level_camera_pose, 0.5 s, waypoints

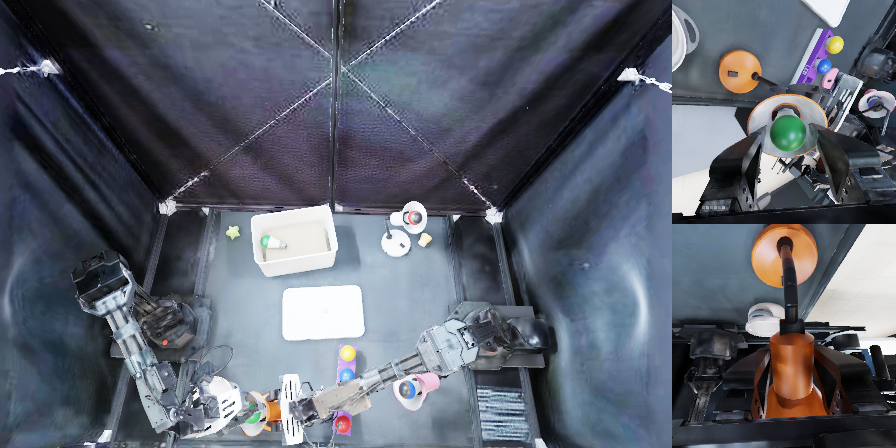R -145 1084 -3, -63 77 -7, 11 0 -99, 35. L -173 1010 -7, 57 82 7, 74 -54 40, 51. Camera 1230, 2 90 44, 100 -3 0
R464771249437577493511500401035 L457753248557582507574446540051

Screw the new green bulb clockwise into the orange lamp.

R463771250437577493511500401000 L457752248557582506512484598051
